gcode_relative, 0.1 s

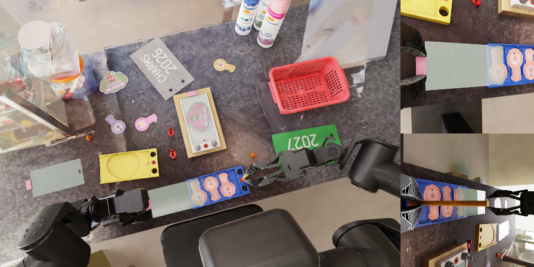R 230 -105 35, 0 88 -48, 100 0 1, 6. L 229 200 23, -1 -43 -90, -100 2 0, 30. Camera 166 54 931, 25 -6 -97, -25 -97 0

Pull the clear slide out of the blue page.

T1 G91 G1 X0.4 Y-0.1 Z0.0 A0.0 B0.0 C0.0 S0.0
T2 G91 G1 X0.0 Y12.7 Z0.1 A0.0 B0.0 C0.0 S15.4
